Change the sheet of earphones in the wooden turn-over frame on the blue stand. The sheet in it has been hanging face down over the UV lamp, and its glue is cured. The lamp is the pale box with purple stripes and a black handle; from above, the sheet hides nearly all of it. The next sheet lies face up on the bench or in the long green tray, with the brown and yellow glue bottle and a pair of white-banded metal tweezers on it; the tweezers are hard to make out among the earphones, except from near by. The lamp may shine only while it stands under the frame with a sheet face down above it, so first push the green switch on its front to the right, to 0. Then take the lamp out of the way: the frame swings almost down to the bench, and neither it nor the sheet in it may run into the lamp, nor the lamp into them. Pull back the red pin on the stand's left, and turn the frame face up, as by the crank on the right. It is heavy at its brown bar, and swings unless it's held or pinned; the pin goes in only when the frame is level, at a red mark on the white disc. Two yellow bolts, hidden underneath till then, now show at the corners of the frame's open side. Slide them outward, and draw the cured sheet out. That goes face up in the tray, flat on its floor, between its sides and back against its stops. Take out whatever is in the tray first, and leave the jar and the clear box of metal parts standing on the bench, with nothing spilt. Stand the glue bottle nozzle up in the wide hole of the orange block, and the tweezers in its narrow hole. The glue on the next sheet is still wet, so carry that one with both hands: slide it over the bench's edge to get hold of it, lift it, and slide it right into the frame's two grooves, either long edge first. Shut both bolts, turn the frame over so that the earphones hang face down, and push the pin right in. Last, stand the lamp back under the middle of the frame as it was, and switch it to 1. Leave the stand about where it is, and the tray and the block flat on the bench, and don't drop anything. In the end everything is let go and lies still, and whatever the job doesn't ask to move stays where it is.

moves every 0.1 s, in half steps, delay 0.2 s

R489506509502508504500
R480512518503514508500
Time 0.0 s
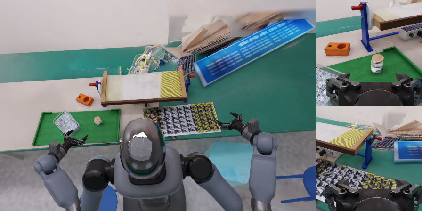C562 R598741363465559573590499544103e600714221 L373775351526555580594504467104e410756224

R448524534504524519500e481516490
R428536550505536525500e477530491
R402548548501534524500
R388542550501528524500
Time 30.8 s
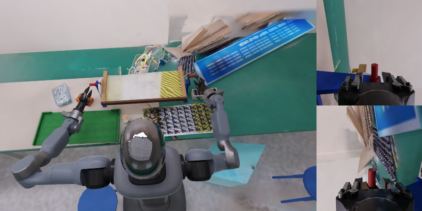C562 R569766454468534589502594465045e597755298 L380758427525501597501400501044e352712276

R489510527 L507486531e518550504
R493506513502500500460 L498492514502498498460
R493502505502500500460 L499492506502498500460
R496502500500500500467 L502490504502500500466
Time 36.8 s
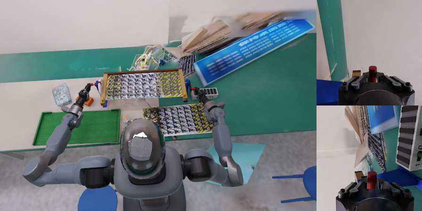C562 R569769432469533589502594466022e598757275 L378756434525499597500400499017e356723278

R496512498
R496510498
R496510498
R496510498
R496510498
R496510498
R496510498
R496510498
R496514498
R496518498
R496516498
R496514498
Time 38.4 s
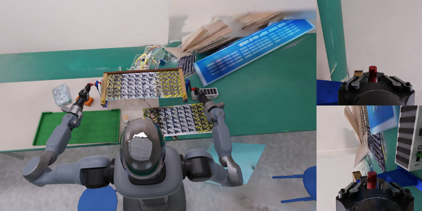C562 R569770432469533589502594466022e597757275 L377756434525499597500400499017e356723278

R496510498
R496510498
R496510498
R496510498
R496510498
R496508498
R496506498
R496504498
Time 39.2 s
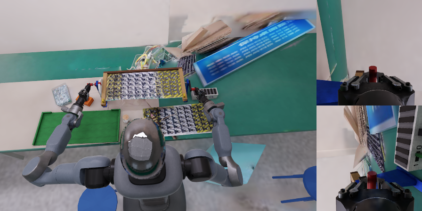C562 R569770432469533589502594466022e597757275 L377756434525499597500400499017e356723278

R496504498
R496504498
R496504498
R496504498
R496504498
R496504498
R496504498
R496504498
R496502498
R496498498
R496492498
R498494498
R498494500
R498496500
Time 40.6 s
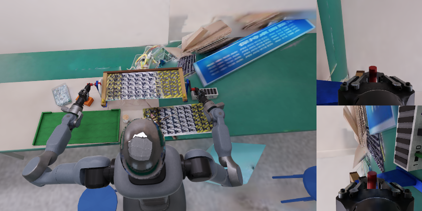C562 R569770432469533589501594465022e597757275 L377756434525499597500400499017e356723278

R498496500
R496494500
R496494500
R498496500
R498496500
R498496500
R498496500
R498496500
R498496500
R498496500
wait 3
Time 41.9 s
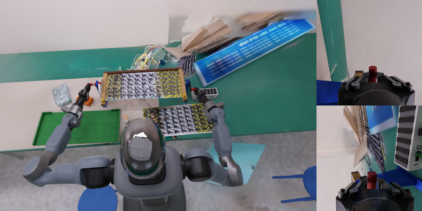C562 R569770432469533589501594465022e597757275 L377756434525499597500400499017e356723278

hold
L512500499
L522500500
L530500501
L540500500e513528493
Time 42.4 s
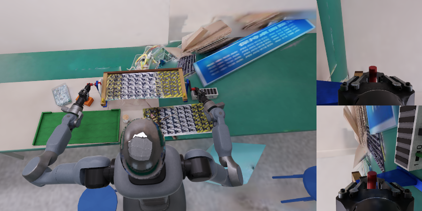C562 R569770432469533589501594465022e597757275 L377756435524499597501400499017e356724277

L536500498e511526493
L533500496500506496490
L531500495500506498490
L529500495500506498490
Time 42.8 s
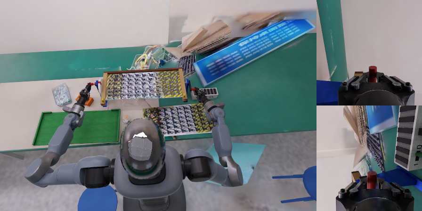C562 R569770431469533589502594465022e597757275 L378756435521499598501400499017e357727277

L529500495500506498490
L527500495500506498490
L527500495500506498490
L525500495500506498490
L525500497500506500490
L519500496
L517500496
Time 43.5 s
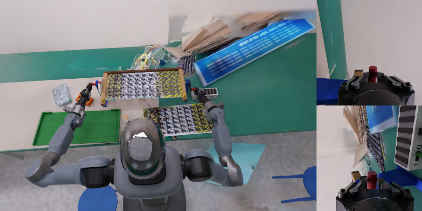C562 R569770431469533589502594465022e597757275 L380756435522499597501400499018e357727277

L517500496
L517500496
L517500496
L516500498
L506500499
hold
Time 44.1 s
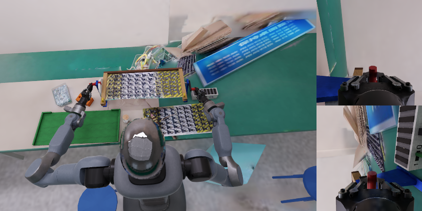C562 R569770431469533589502594465022e597757275 L381756435524499597501400499018e357727277

hold
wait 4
R500500498502500500517 L502502498500500500521
R500498496502500500517 L502500498500500500521
R511492473500500500514 L492500477500500500517
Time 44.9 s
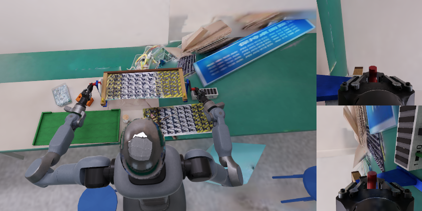C562 R568770431469533589502594466022e598757275 L382756435524499597501400499019e357727276

R527478455 L479494457502498500505e492482461
R511458433504508498463 L492478441500492500463e486458446
R487446416508512497462 L512458431498488500462
R445440411515516496475 L552440427494486501475
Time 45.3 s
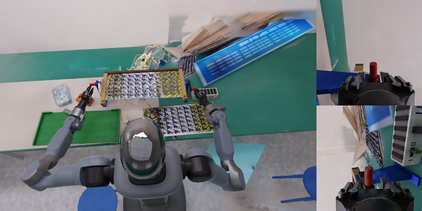C562 R569768424468533589501594465031e597755267 L382757428524500597500400500031e356722272

R425438417519520496494 L580440428492482501494e481400470
R394450436523522496500 L607466421490482501500e498468466
R384466457525526497500 L606496413488478499500
R407492502518518500500 L597524420490480497500
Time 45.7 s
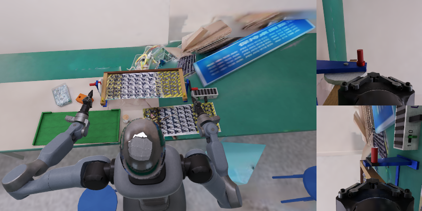C562 R557759407481525595502597474000e588757250 L391747413510505599502400504000e352706264

R443512540512512501500 L590546429492482497500e538622464
R490518551508510499500 L553550474494486497500e547632471
R506522541 L523542515496490496500
R519508524 L490524533500492502500
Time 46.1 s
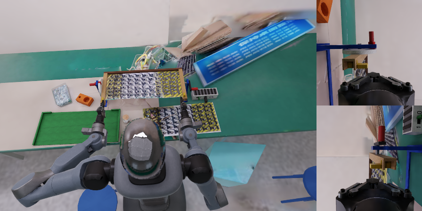C562 R539758408491514599500599485000e574765250 L410754398497512599501401512000e356719258

R515502510 L484518532e526552499
R514498504 L483506522e521536492
R514498504 L481502508
R513498506 L485500504
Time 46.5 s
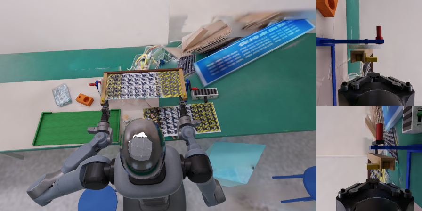C562 R539760411492514599500599486000e573767253 L413759402495513599500401513000e362732258

R513498506 L485500504
R514498504 L488500503
R514498504 L488500503
R514498504 L488500503
R514498504 L488500503
R514498504 L488500503
R512500503 L490500503
R508500503 L494500501
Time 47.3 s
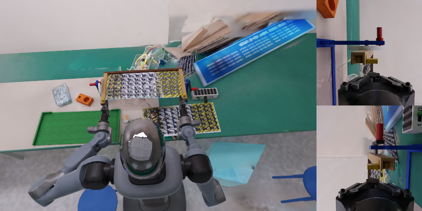C562 R539760412492514599500599486000e573767254 L411759403494513599500401513000e363734257

R504500502 L496498502
R504498502
R504498500
hold
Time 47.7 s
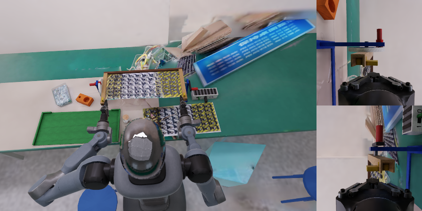C562 R540760412493514599500599486000e573767254 L411759403493513599500401513000e363734257

R504498500
R504498500
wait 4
R510500501 L490500499
R520500502 L480500500
R530502501 L470502501e507498475
R536504502 L462502500e510502467
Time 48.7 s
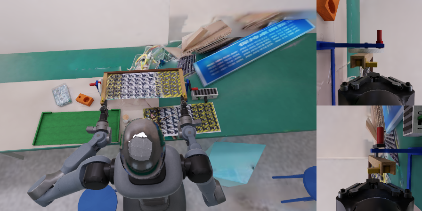C562 R542760412494513599500599487000e573766253 L409759403493513599500401513000e363733257

R534504502 L464504498
R528504501 L470504499
R514504502 L484504498
R506504501 L492502499e507506491
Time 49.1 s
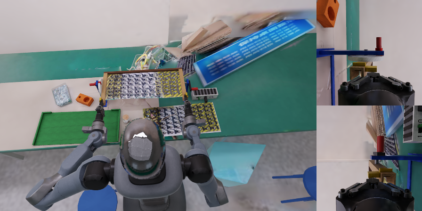C562 R547759412493513599500599487000e576765252 L403759403493513599500401513000e363732253

R504504500 L494502499e507508491
R504504500 L494502499
R504504500 L494502499
R504504500 L494502499
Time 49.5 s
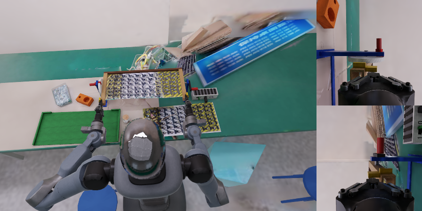C562 R548759412493513599500599487000e576765252 L402759403494513599500401513000e364732251

R504502500 L494502499
R504502500 L496502500
R504502500 L496502500
R504502500 L496502502
R504502500 L496502502
R504502500 L496502500
L496502500
R494500477 L508500481
R485498456 L522500460
R459488467506472499538 L568512471506502499538e541550478
R435478489512442499538 L610524490512504499538e573602492
R445524508514438504529 L613538512510502497530
